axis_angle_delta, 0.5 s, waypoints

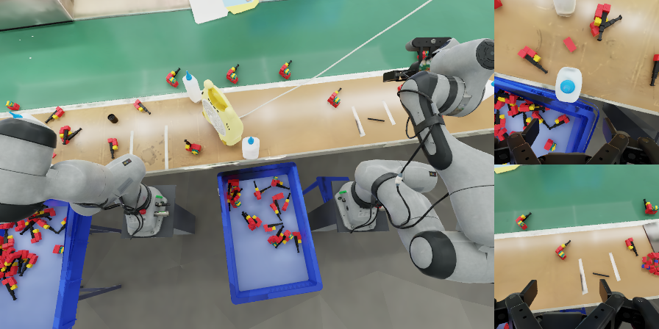R 347 -528 410, 48 1 -88, 0 -100 -1, 89. L 110 916 225, 4 -1 -100, 34 -94 2, 90. Camera -221 25 1179, 32 -1 -95, -3 -100 0

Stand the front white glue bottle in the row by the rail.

left position: 2.9 1.6 -0.6; rotation: 0.14 0.46 -0.88 4.7; gripper: 8.9
